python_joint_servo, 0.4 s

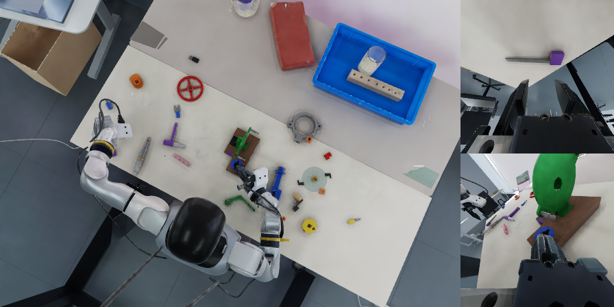R joints -1 -23 15 -14 33 30 31, 247 -16 35, 49 82 -31, 68 -58 -45, 0. L joints -33 97 -61 13 -14 31 -64, 137 428 52, -23 23 -95, -76 -65 3, 42. Camera 49 -72 1468, 16 7 -98, 40 -91 0
right.servo_j([-0.016, -0.406, 0.267, -0.241, 0.581, 0.527, 0.546])
right.gripper.move(0.000)
left.servo_j([-0.585, 1.689, -1.064, 0.223, -0.245, 0.546, -1.121])
left.gripper.move(0.042)

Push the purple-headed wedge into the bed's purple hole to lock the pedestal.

right.servo_j([-0.013, -0.405, 0.278, -0.236, 0.580, 0.558, 0.530])
left.servo_j([-0.661, 1.628, -1.105, -0.047, -0.065, 0.919, -1.190])
left.gripper.move(0.043)
